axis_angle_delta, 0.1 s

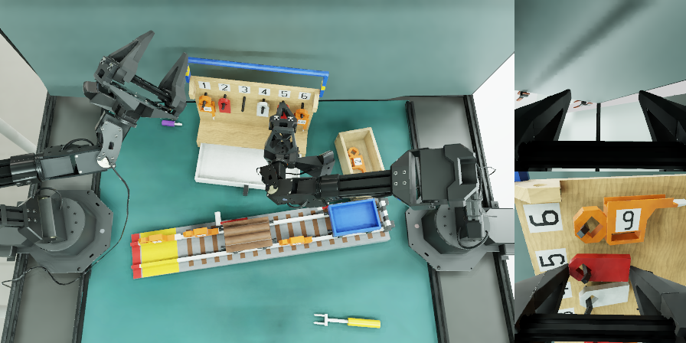R 243 -49 175, 97 -10 -21, -21 3 -98, 57. L 214 164 469, 76 -52 39, 1 62 79, 66. Camera -198 26 1035, 33 -2 -94, -1 -100 1

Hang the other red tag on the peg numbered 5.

right position: 0.1 0.1 -0.4; rotation: -0.94 -0.09 -0.34 0.6; gripper: 1.6
left gripper: 6.7
